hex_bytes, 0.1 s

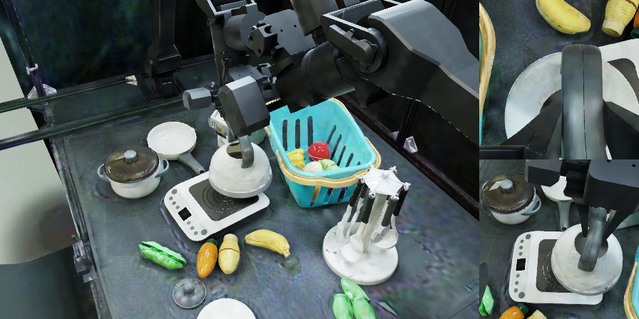R 34 332 490, -43 67 61, 82 0 57, 86. L 5 481 611, 14 90 -40, -94 0 -34, 17. Camera 672, 0 67 74, 100 0 0

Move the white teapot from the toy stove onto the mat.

8008008008008008000007F37F180B800800800FE8
